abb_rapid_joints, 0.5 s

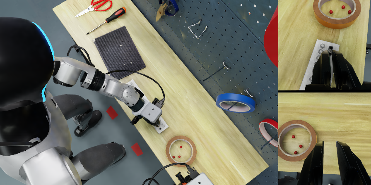R joints -6 -36 -20 9 16 36 33, 264 -324 102, 70 7 -71, 10 -99 -1, 17. L joints -50 3 -57 49 -17 7 -19, 264 -118 37, 27 -72 -63, -94 -34 -1, 5. Camera 144 -193 873, 15 23 -96, 85 -53 0
T_ROB_R: MoveAbsJ [-6.1,-35.6,-20.0,9.0,16.4,36.2,32.8], vmax, fine, tool0;
T_ROB_R: g_MoveTo 16.7;
T_ROB_L: MoveAbsJ [-50.2,2.6,-57.4,49.0,-16.9,7.4,-18.9], vmax, fine, tool0;
T_ROB_L: g_MoveTo 4.9;

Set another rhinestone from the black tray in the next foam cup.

T_ROB_R: g_MoveTo 16.6;
T_ROB_L: MoveAbsJ [-51.4,-0.9,-57.2,59.4,-16.4,0.4,-20.3], vmax, fine, tool0;
T_ROB_L: g_MoveTo 0.5;
